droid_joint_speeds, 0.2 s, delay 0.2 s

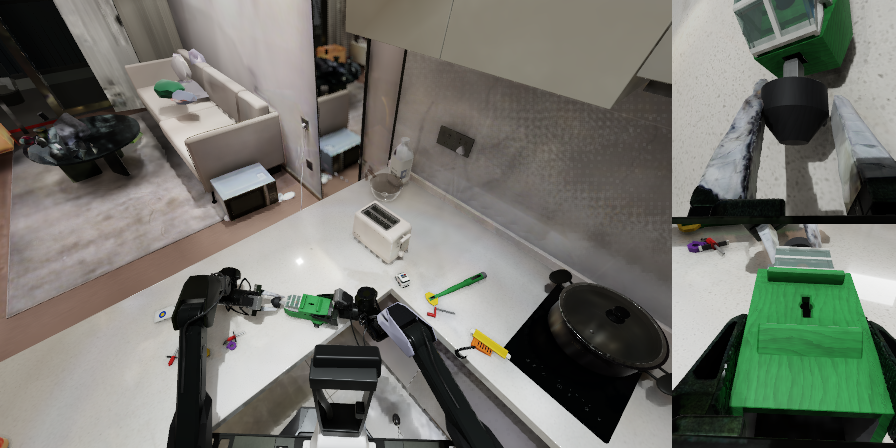R joints 32 155 -84 -67 49 -12, 424 90 64, 14 99 -9, 99 -14 0, 66. L joints 8 140 -89 23 -64 119, 444 244 48, 17 -87 -46, -84 12 -53, 40. Camera -50 2 966, 70 3 -72, 4 -100 0

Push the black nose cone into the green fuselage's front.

[0.00, 0.00, 0.00, 0.00, 0.00, 0.00, 0.48, -0.05, -0.04, 0.11, -0.17, 0.02, -0.11, 0.63]
